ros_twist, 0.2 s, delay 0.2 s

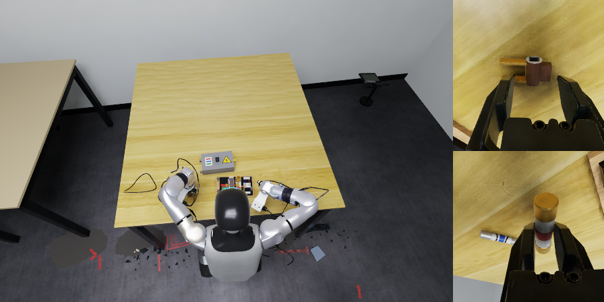R 265 -178 52, 31 -13 -94, 52 85 5, 17. L 275 208 31, 5 9 -100, 52 85 10, 44. Camera -199 20 1181, 53 -1 -85, -3 -100 -1

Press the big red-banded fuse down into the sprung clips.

right_twist: {linear: {x: 0.072, y: 0.206, z: 0.072}, angular: {x: 0.27, y: -0.10, z: 0.79}}
right_gripper: {position: 0.001}
left_twist: {linear: {x: -0.001, y: -0.001, z: -0.011}, angular: {x: 0.00, y: 0.00, z: 0.00}}
left_gripper: {position: 0.045}
